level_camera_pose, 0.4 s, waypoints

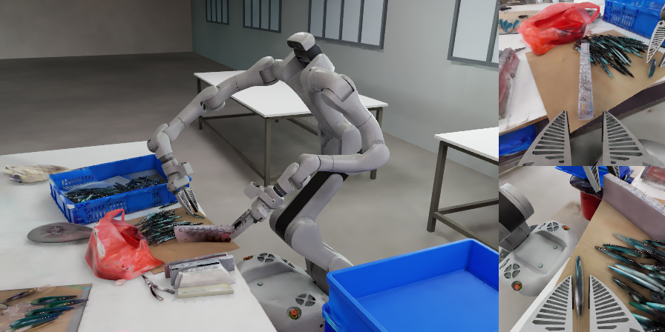R -246 864 1798, 45 84 -31, -56 0 -83, 27. L -63 850 1581, -71 70 0, 0 0 100, 61. Base. Camera 895, 0 34 94, 100 0 0
R439716699545584469444500417027 L484713645429570500500500600061 B500500500

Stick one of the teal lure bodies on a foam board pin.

R440718700546584470444501417028 L481713645429570499499500600062
